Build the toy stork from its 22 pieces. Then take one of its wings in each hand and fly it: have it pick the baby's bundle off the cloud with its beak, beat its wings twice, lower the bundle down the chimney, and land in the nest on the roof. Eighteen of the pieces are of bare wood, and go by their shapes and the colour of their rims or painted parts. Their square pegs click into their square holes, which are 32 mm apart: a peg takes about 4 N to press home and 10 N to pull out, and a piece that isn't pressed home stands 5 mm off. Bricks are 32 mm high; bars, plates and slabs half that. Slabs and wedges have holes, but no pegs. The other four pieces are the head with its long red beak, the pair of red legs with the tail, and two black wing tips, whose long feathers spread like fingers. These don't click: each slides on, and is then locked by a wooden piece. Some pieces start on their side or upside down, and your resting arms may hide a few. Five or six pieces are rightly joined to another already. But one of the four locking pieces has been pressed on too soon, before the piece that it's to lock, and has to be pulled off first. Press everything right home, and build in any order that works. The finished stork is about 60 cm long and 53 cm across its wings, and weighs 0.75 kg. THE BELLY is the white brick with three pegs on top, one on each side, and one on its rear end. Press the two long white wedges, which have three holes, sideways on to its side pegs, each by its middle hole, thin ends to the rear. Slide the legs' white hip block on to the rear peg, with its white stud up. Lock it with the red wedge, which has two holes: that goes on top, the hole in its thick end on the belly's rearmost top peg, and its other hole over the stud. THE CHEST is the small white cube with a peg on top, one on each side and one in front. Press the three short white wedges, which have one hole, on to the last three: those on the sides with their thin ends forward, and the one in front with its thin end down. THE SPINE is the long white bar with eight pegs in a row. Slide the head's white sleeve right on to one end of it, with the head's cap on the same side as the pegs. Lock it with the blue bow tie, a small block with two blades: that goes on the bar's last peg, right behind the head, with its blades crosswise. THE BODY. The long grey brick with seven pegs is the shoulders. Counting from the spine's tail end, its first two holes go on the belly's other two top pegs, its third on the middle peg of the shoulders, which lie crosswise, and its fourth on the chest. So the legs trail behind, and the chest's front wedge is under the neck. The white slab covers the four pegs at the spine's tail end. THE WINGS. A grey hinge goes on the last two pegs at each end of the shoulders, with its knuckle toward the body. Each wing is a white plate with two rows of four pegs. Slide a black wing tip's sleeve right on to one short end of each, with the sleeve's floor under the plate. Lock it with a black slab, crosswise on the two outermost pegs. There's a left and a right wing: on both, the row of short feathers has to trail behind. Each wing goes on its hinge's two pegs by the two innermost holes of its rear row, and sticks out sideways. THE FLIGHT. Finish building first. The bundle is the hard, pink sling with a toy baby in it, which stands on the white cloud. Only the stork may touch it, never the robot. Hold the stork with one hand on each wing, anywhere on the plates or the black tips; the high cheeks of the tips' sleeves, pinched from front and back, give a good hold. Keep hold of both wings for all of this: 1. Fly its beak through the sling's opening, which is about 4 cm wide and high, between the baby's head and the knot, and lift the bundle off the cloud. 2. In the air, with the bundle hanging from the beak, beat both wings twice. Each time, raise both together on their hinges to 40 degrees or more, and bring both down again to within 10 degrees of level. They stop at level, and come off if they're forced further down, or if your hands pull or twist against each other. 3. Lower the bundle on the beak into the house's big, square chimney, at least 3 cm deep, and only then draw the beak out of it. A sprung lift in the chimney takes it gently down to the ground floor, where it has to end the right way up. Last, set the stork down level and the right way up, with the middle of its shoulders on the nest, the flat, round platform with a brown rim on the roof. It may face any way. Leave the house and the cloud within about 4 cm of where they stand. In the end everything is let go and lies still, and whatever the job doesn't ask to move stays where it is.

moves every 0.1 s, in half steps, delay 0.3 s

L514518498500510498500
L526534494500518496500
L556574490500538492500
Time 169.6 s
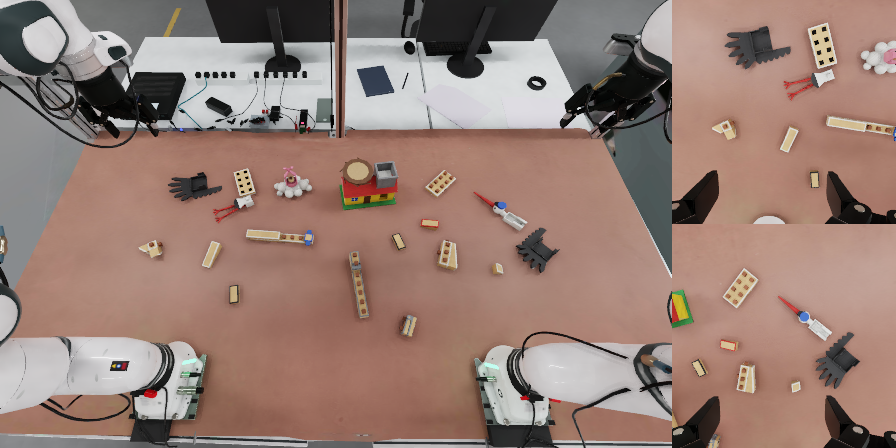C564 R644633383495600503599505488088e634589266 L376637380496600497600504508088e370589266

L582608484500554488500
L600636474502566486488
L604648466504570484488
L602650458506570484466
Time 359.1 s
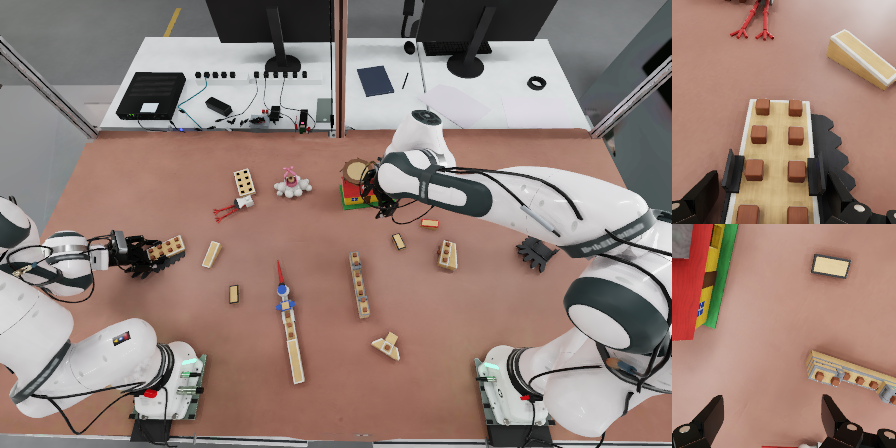C564 R525703368475596491547504412083e606597281 L332759351564568536551497414088e337608297

L458436464
L464412480496502504500
L476392502494502512500
L522378540488504528500
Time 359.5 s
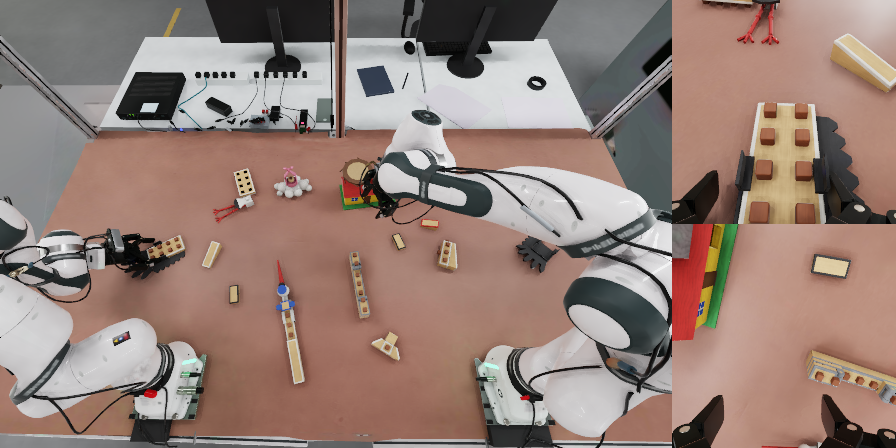C564 R525703368475596491547504412083e606597281 L330756352562569537552500414088e338606294

L562374564486506542500
L612388566482508554500
L648402556480510562500
L668428526480510564494
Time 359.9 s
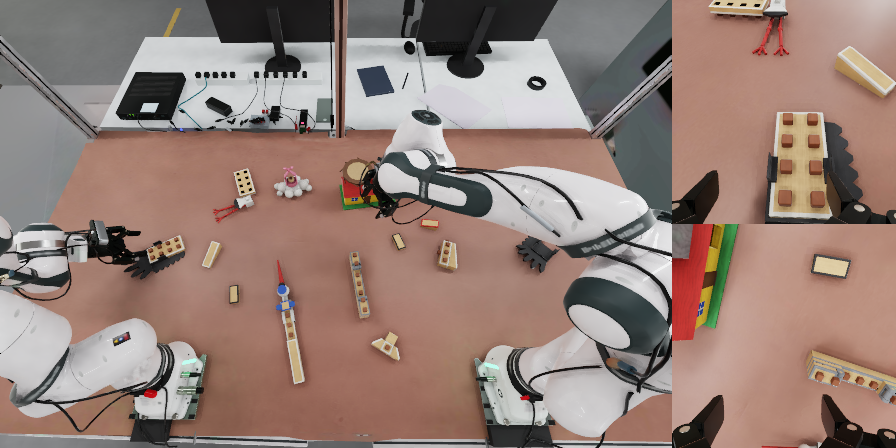C564 R525703368475596491547504412083e606597281 L325742355557574536550503414088e345599285

L674448506482510562494
L672470480482510558495
L666486466482510556500
L658500446482508554500
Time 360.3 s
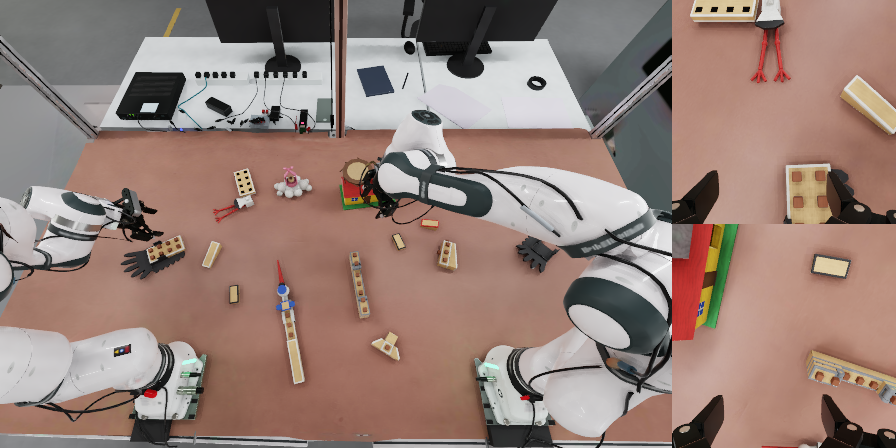C564 R525703368475596491547504412083e606597281 L346728366532591525543510410086e362590271

L656508436482508552500
L648518418482508552500
L636524402478508550500
L614532388478506550500
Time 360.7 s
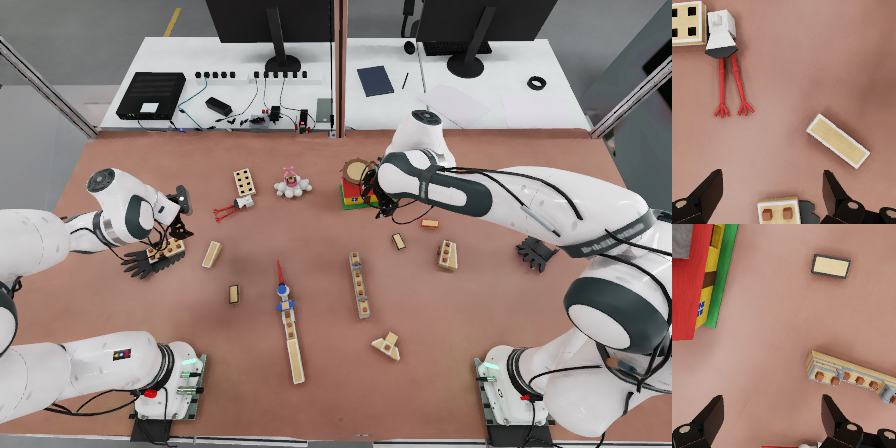C564 R525703368475596491547504412083e606597281 L371725363509598516534512407083e371588261

L600534384478506548500
L586542380480506546500
L580552376480506544500
L564570372478504538500
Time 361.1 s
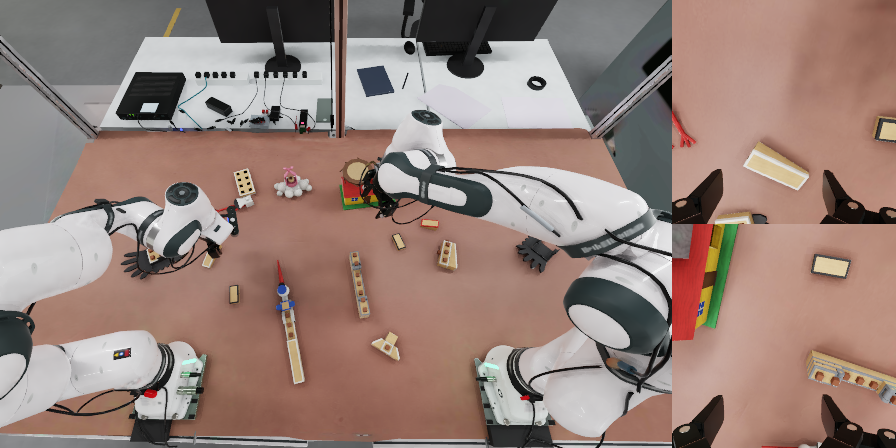C564 R525703368475596491547504412083e606597281 L398730345482598505525509404083e380588258

L550586370478502532500
L534582394480500524500
L524572418482498516500
L520546458486498510500
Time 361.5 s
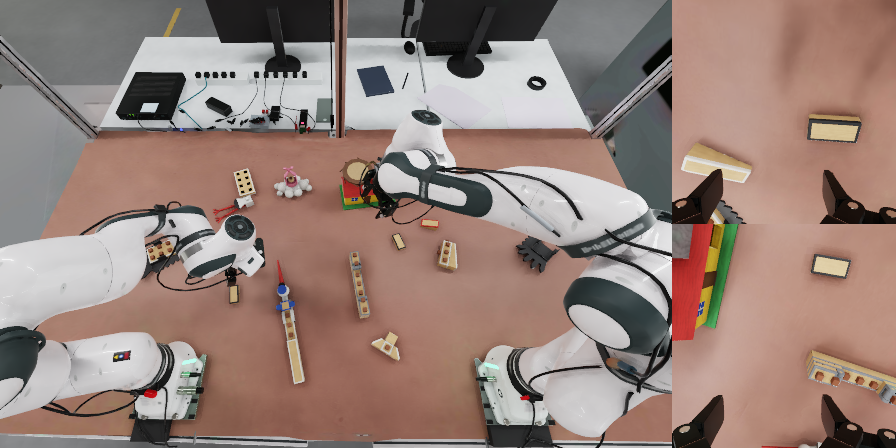C564 R525703368475596491547504412083e606597281 L407737324459591499518507402083e383589261

L516524490492498506500
L512508512
L508500520
L506496520
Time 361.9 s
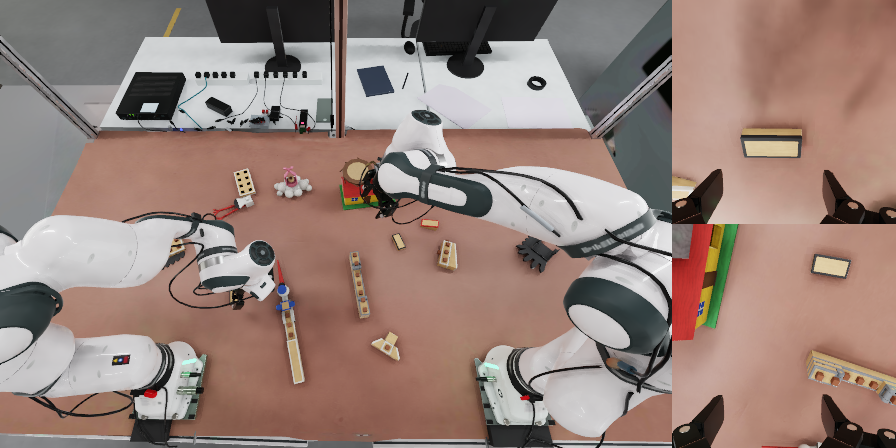C564 R525703368475596491547504412083e606597281 L410747309452588492517500401083e382592276

L506498520
L508500516
L508502508
L506504500
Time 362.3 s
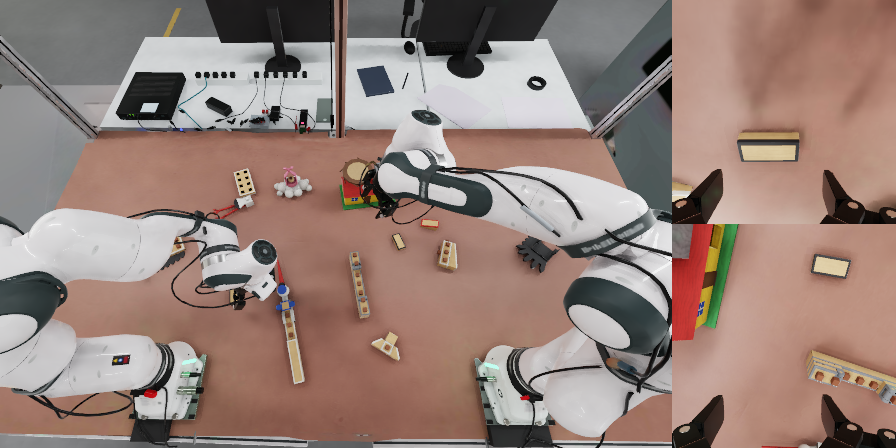C564 R525703368475596491547504412083e606597281 L410747310452587491517499401083e382593279

L502504496
hold
hold
hold
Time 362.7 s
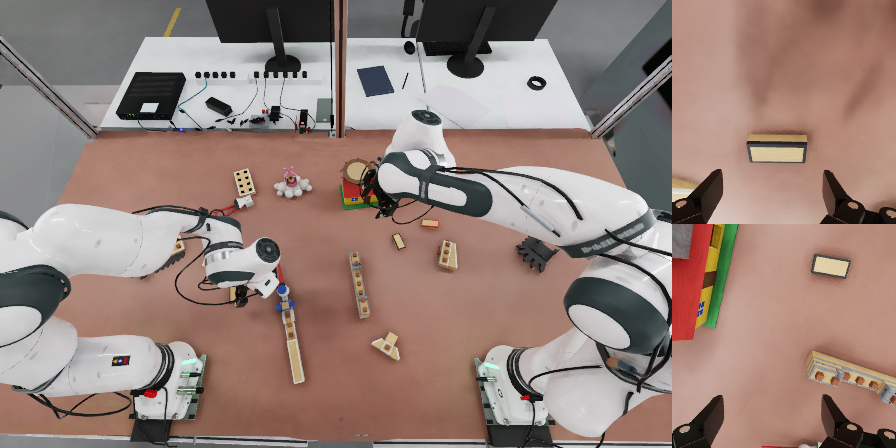C564 R525703368475596491547504412083e606597281 L411747311451587491517500402083e382594281

L498498502
L498498502
L498498502
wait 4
L486514500
L476530500
L468548494
L468564484
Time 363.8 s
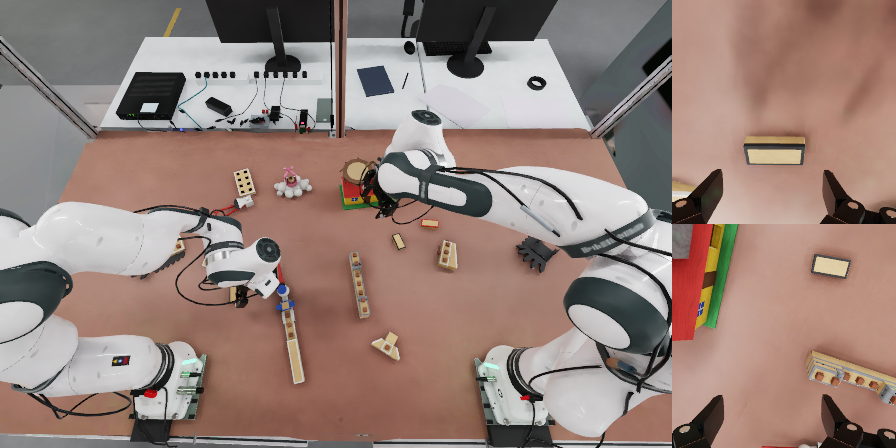C564 R525703368475596491547504412083e606597281 L411748311451587491518500402083e381594283

L476564476
L484560474494498496500
L496544476494498496500
L502528480
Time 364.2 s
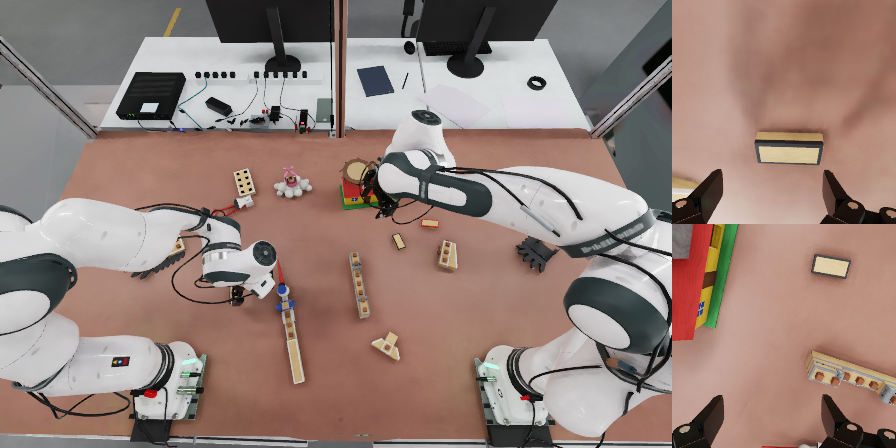C564 R525703368475596491547504412083e606597281 L406752313449586494516503401083e381595286

L506518486
L508512490
L508510492
L508510492
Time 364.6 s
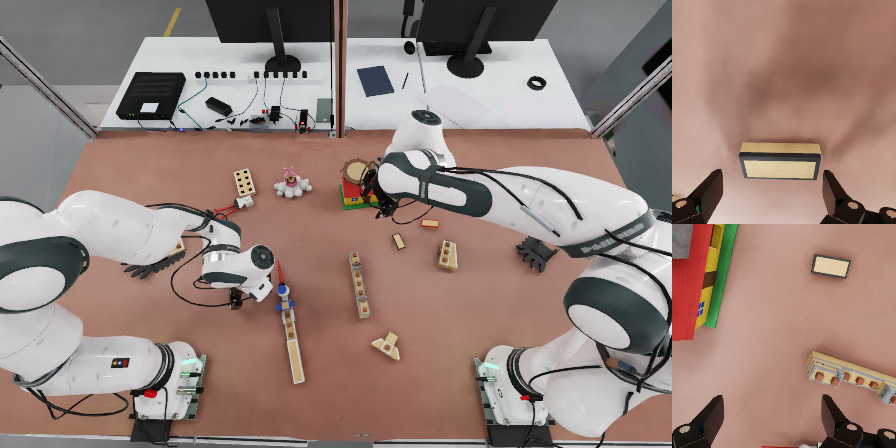C564 R525703368475596491547504412083e606597281 L403757311449586492517501401083e380598291

L506510492
L502508492
L500506494
L498504496
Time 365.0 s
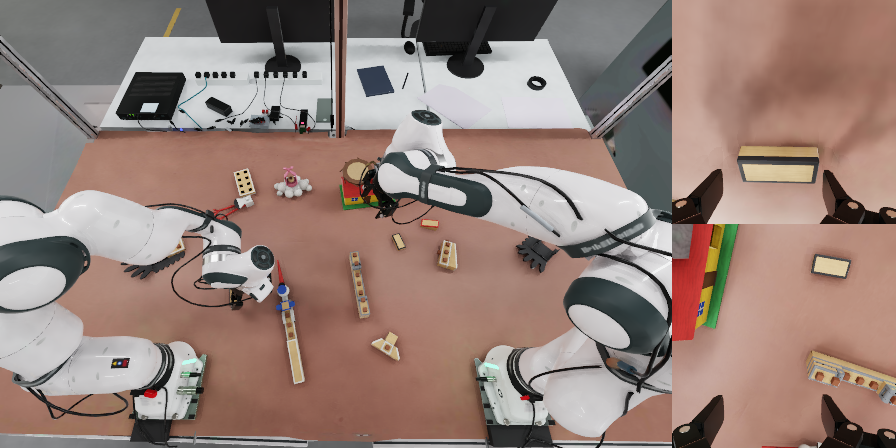C564 R525703368475596491547504412083e606597281 L404757311450586492517501401083e381598292

hold
hold
hold
hold
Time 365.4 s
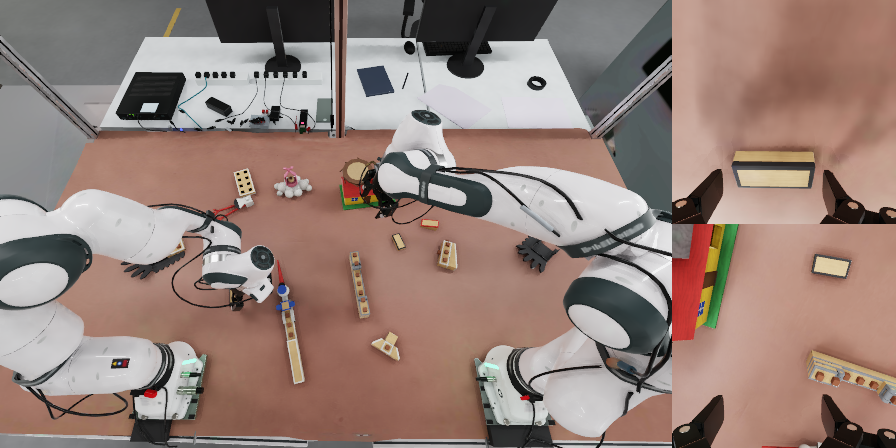C564 R525703368475596491547504412083e606597281 L405758310450586491517500402083e380599293

L500498500502500500460
L498498500502500500460
L498498500502500500460
L498498500500500500460
L498498500500500500460
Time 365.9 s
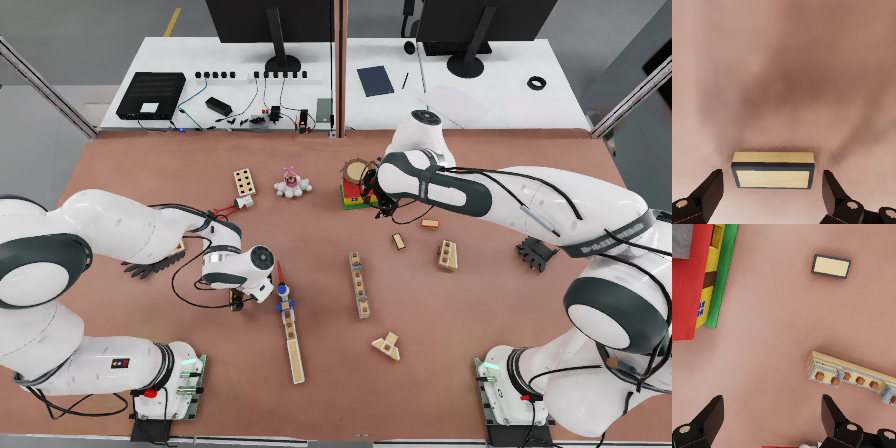C564 R525703369475596491547504412083e606597281 L405759310450586491517500402074e380599293

L498498500500500500460
L498498500500500500460
hold
hold
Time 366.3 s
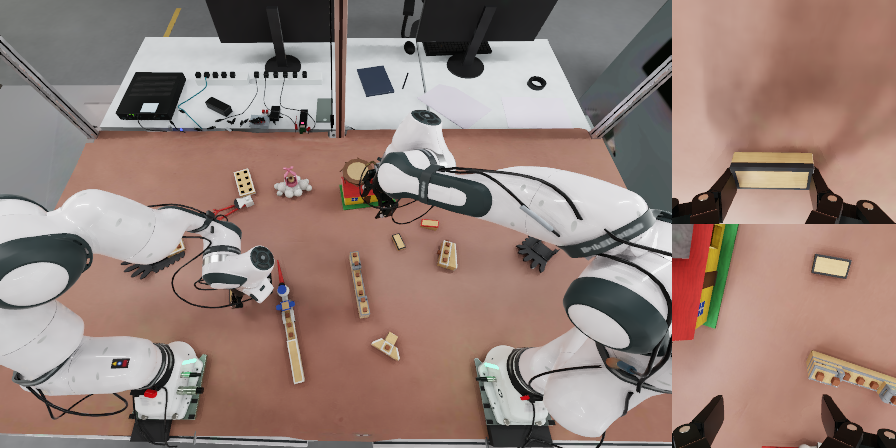C564 R525703369475596491547504412083e606597281 L405759310451586491518500402063e380599293

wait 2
L498482500
L498468502
L492440510
L484414520500498500490
L448408554502496500490
L412410586502494502490
L374426602502488504490
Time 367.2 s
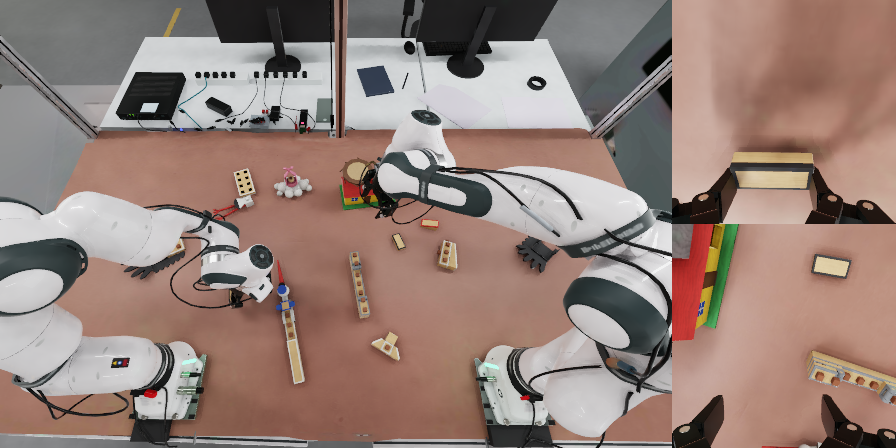C564 R525703369475596491547504412083e606597281 L405756310451587490519500402063e380597289

L354444604498484502490
L342462592494482500490
L338474582492482498490
L334480574494484498490
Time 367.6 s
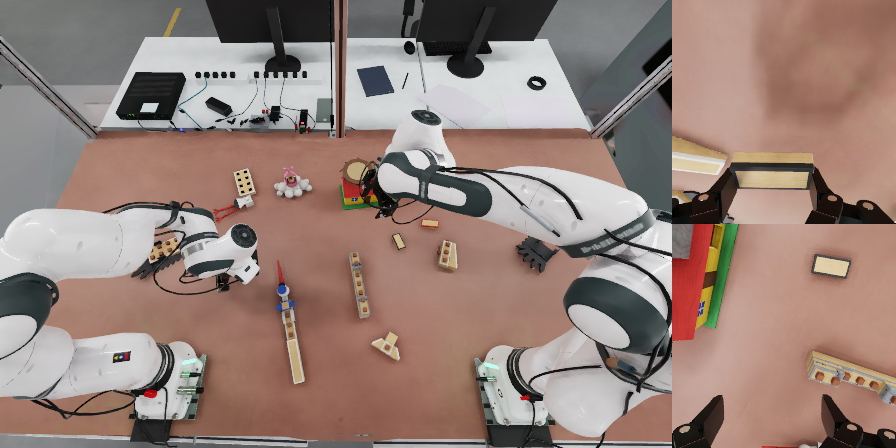C564 R525703369475596491547504412083e606597281 L393744323451587492523504403063e379591274

L332480572496486498490
L328482564498486498490
L324484556498484498490
L322490546496482498490
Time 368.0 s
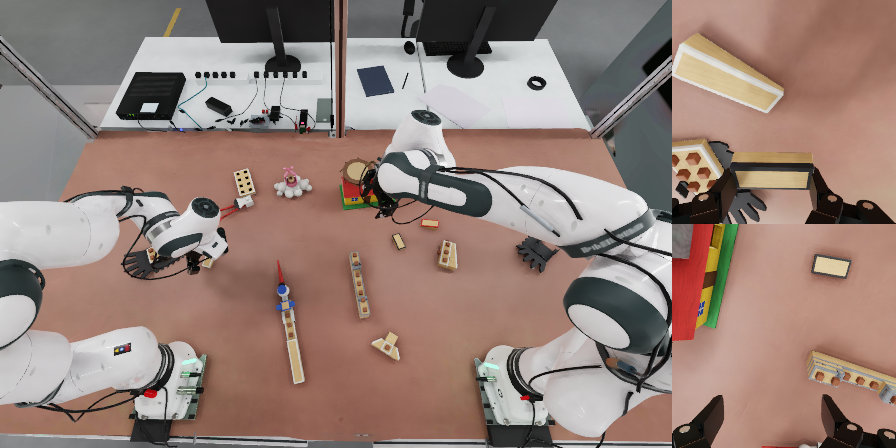C564 R525703369475596491547504412083e606597281 L367740334452587485534502406063e374590272

L320496538496482498490
L348518534494484498490
L374538530494486496490
L428562528494492496490
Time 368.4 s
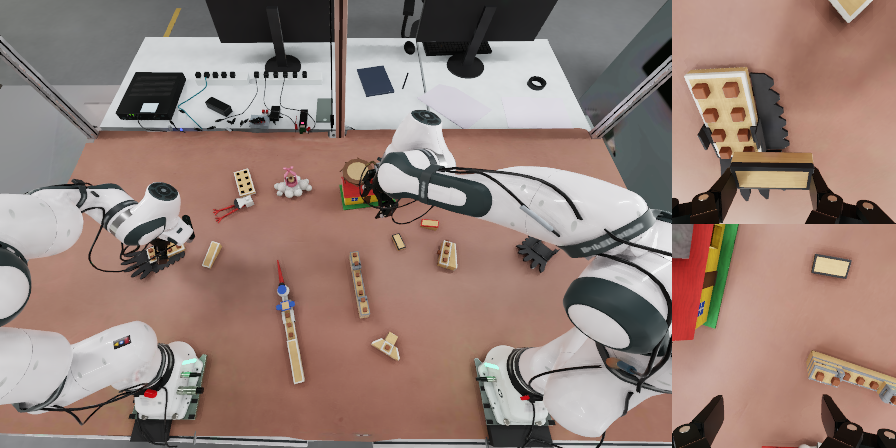C564 R525703369475596491547504412083e606597281 L343737339454587482542503409063e368590273

L466578526494498496490
L492574524494500498490
L500564522
L498544522
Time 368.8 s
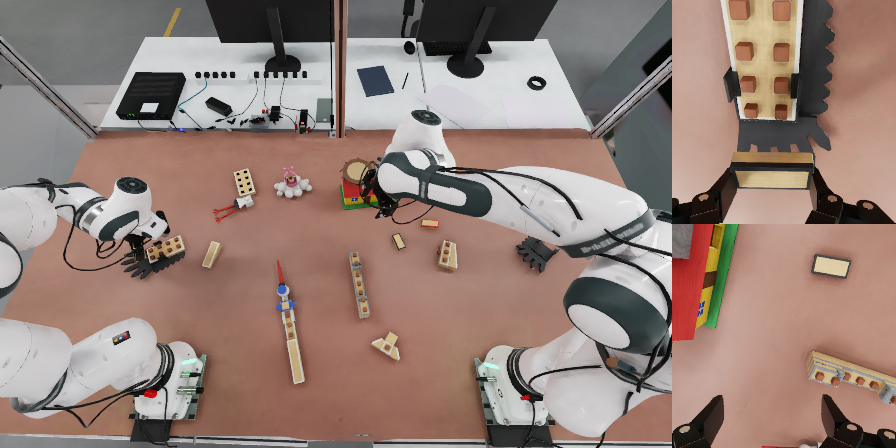C564 R525703369475596491547504412083e606597281 L321739342456587478550503413063e360592278

L494526522
L490514520
L490508518
L490508514
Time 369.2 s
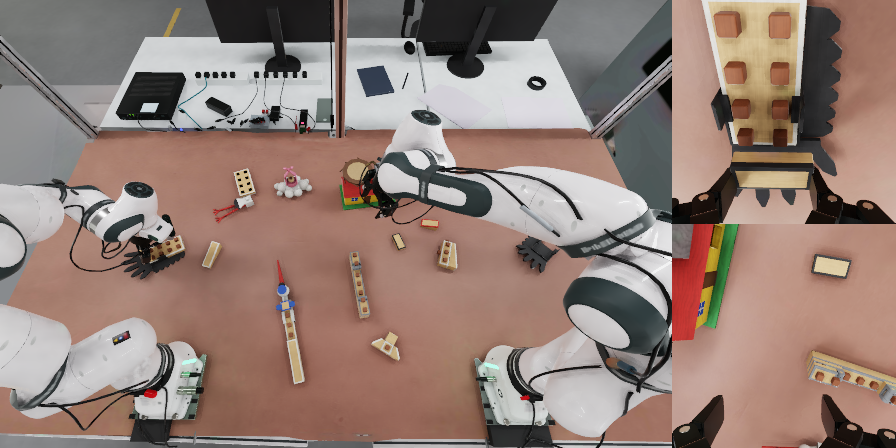C564 R525703369475596491547504412083e606597281 L322747342457587477549501413063e355595285

L492508512
L494510506
L496506502
L498502498
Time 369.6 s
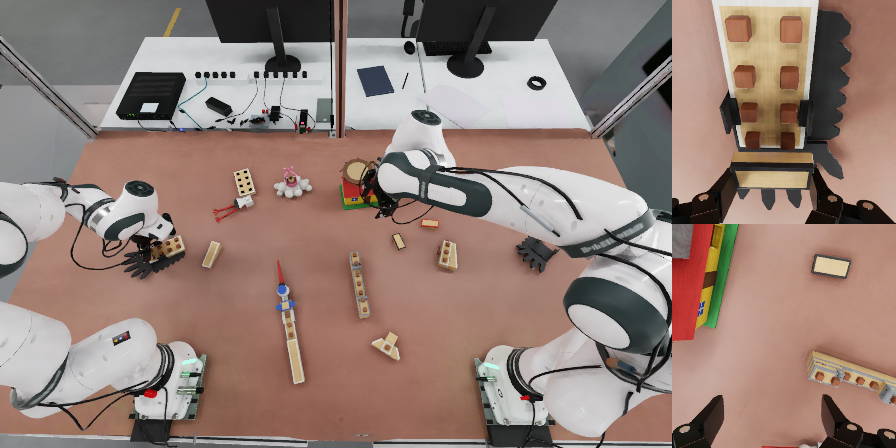C564 R525703369475596491547504412083e606597281 L321748344457587477549502413063e355596286

hold
L498496498
L498494498
L500494498
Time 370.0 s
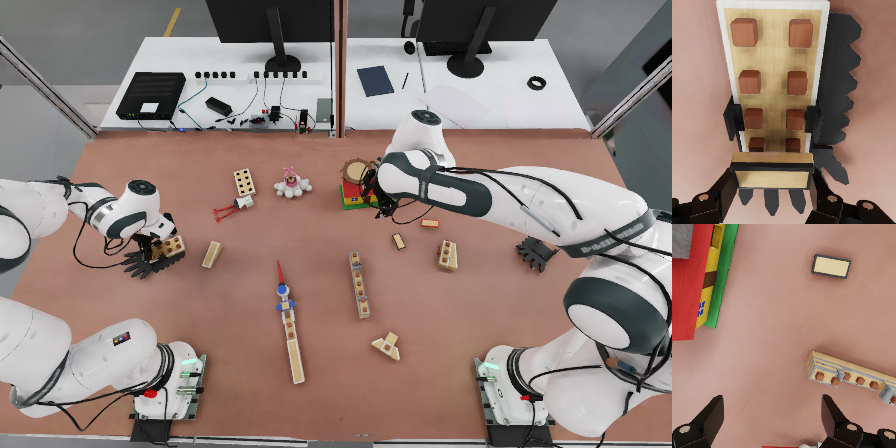C564 R525703369475596491547504412083e606597281 L321749345457587476550501413063e353597289

L500494498
L500494498
L500494498
L500494498
L500494498
L500496498
L500496496
L502498496
L502498494
L502500494
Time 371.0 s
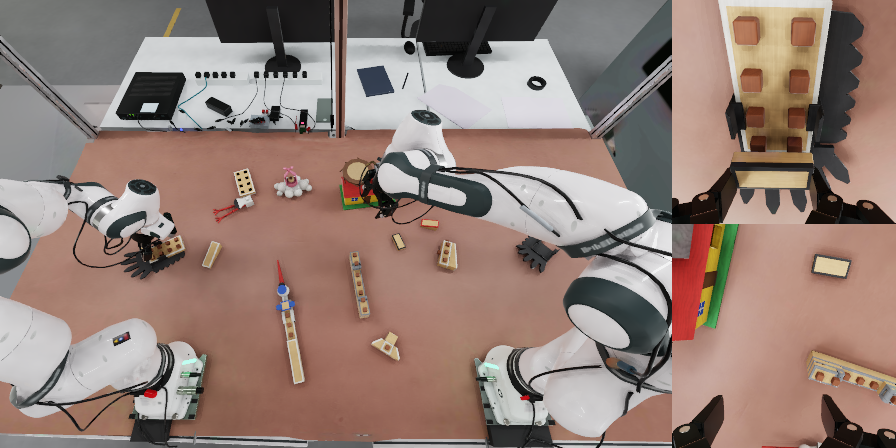C564 R525703369475596491547504412083e606597281 L320749345456587476550501413063e353597289

L502500494
L502500494
hold
hold
hold
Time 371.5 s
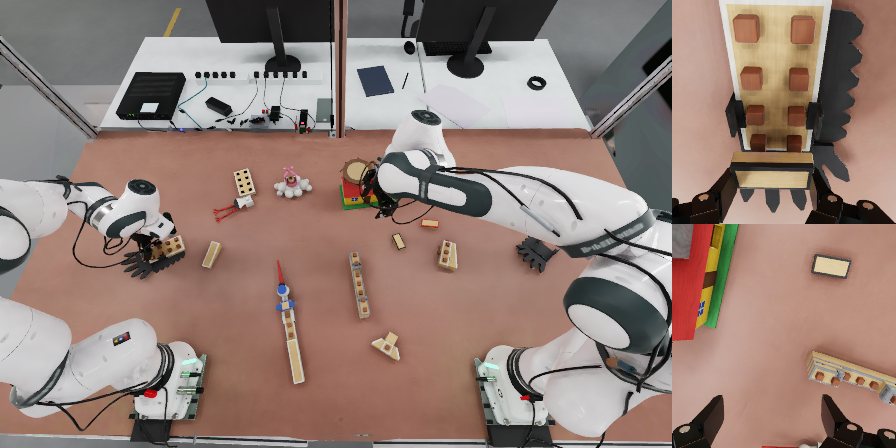C564 R525703369475596491547504412083e606597281 L320749345456586476550501413063e354597288

hold
hold
hold
hold
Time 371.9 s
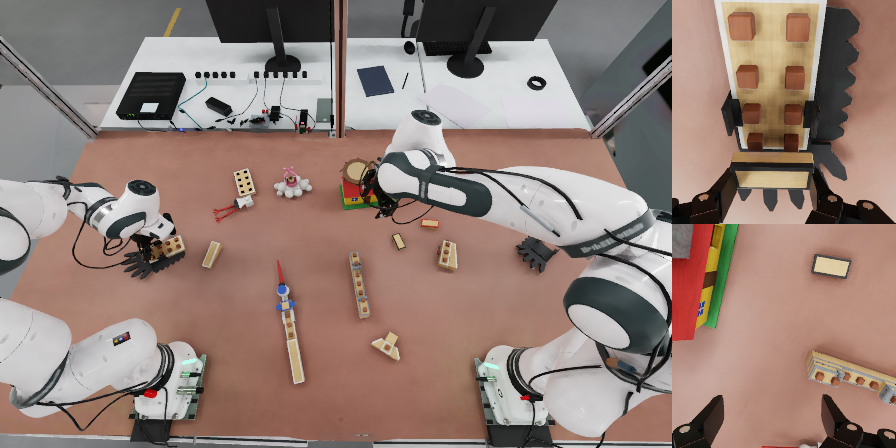C564 R525703369475596491547504412083e606597281 L320748344456586476550501413063e354597288

hold
L508506506
L514508510498502500490
L516510514
L514510512
L508510508
L504512506
L502512506
L500514504
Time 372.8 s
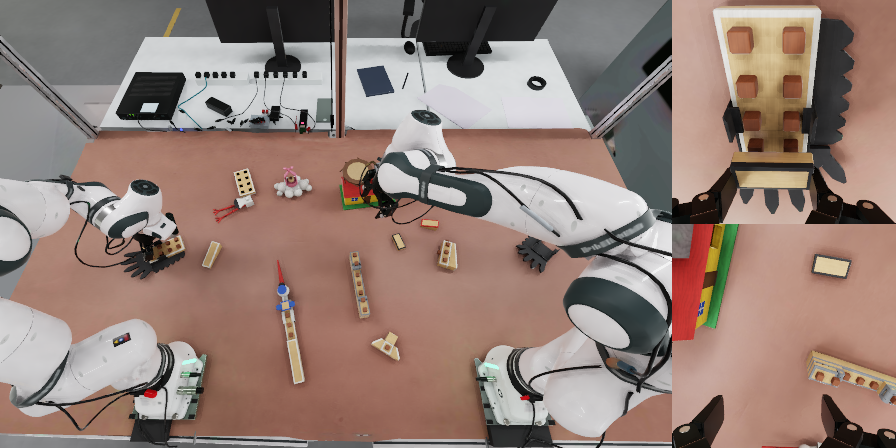C564 R525703369475596491547504412083e606597281 L322748345455586476548501412063e355597288

L500514504
L500514506
L500514506
L500512506
L500512508
L500510508
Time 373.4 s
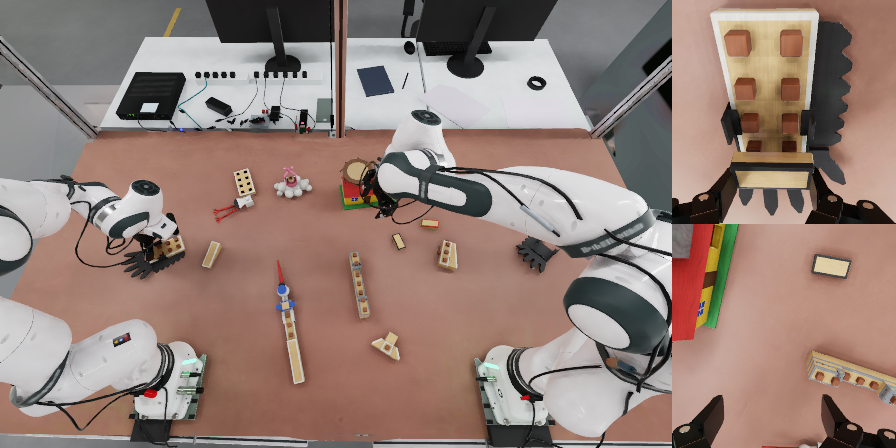C564 R525703369475596491547504412083e606597281 L323749345456586476548501412063e354597289

L500506508
L500502506
hold
hold
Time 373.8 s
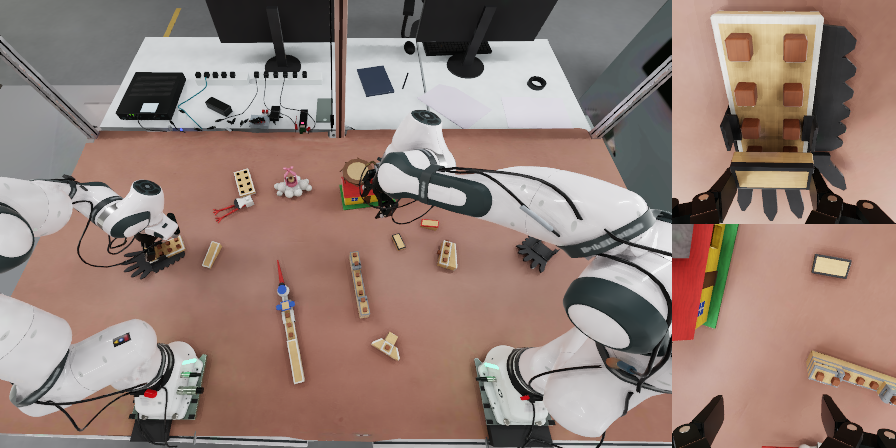C564 R525703369475596491547504412083e606597281 L323750345456586475549500413063e354598290

L500496498
hold
hold
hold
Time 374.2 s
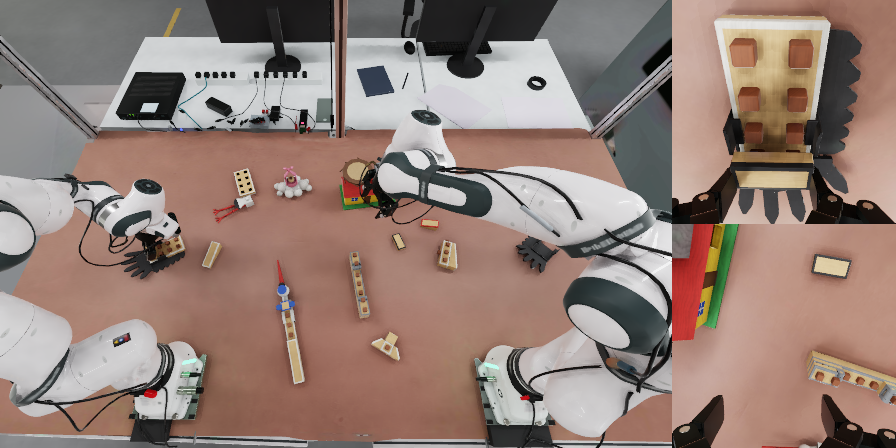C564 R525703369475596491547504412083e606597281 L323751346456586475549500413063e353599291

L500498498
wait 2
L500500498
hold
L500502496
hold
L500504496
L500506496
L500510496
L502514496
L502514496
L502514496
L502514496
